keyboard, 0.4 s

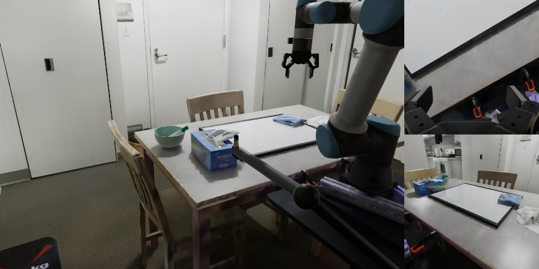R 408 242 1280, 0 100 -4, 100 0 -7, 85. Camera 596, 0 37 93, 100 0 0

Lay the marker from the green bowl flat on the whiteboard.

> a111 r4 w85 q25
